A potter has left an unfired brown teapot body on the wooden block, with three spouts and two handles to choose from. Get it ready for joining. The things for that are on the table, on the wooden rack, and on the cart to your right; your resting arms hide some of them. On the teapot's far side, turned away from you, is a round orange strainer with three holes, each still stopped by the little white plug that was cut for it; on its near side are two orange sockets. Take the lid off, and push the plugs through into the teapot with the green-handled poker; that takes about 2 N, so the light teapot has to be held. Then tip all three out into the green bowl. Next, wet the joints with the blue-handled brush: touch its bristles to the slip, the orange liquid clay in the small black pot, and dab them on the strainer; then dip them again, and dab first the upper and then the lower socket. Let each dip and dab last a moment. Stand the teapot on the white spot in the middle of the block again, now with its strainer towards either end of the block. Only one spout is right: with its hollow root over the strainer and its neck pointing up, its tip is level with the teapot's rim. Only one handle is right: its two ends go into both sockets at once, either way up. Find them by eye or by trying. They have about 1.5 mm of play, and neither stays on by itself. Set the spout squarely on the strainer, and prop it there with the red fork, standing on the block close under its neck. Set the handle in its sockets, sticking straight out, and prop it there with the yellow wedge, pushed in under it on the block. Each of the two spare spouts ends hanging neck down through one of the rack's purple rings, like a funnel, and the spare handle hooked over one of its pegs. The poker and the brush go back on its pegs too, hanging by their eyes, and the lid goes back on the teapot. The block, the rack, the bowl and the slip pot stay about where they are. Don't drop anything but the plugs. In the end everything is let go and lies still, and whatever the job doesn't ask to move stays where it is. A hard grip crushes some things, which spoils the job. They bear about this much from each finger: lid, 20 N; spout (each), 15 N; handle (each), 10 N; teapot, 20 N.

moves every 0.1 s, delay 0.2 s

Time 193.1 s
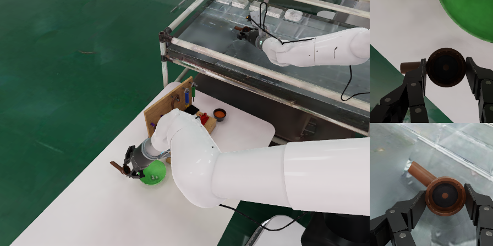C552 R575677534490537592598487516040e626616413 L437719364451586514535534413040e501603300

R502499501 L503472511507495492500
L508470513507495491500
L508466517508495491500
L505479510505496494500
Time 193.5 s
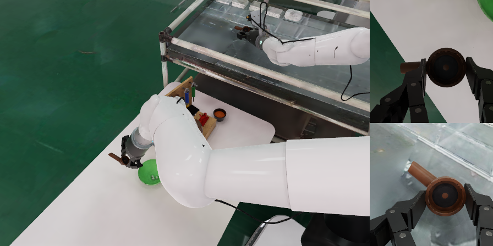C552 R575676534490537592598487516040e626616413 L438705369462590521546538420040e495594297

L508481510505497494500
L514477513507496491500
L513469518508496491500
L509480512505497494500
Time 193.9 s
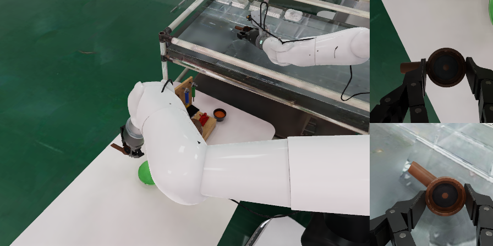C552 R575676534490537592598487516040e626616413 L442695374471592527554539426040e493588296

L512483511505497494500
L518480514506496492500
L516478517507496492500
L516482516506497493500
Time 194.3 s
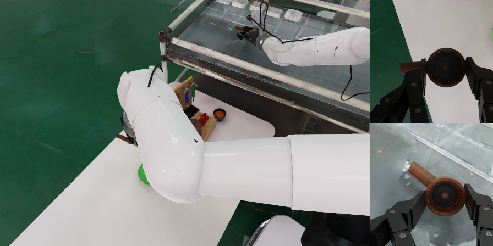C552 R575676534490537592598487516040e626616413 L446687379478592533561539431040e491584294

L516485514506497493500
L513489511504498495500
L509493507502499497500
L505497504504482490500
